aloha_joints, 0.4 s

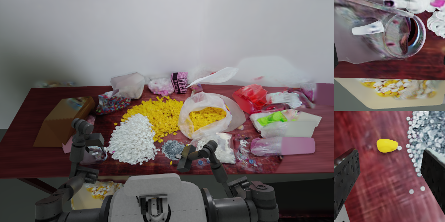R joints 124 -81 -111 -106 44 105 -25, 385 -112 58, 22 48 -85, 91 -42 1, 54. L joints -124 -84 108 -110 -24 140 -29, 475 430 138, -1 0 -100, -1 -100 0, 94. Camera -98 -32 1252, 62 -3 -79, -7 -100 -1
[-2.172, -1.464, 1.877, -1.923, -0.415, 2.451, -0.510, 1.00, 2.165, -1.406, -1.935, -1.848, 0.765, 1.830, -0.436, 0.57]

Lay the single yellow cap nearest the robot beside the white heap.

[-2.172, -1.464, 1.877, -1.923, -0.415, 2.451, -0.510, 1.00, 2.124, -1.443, -1.958, -1.865, 0.653, 1.794, -0.341, 0.44]
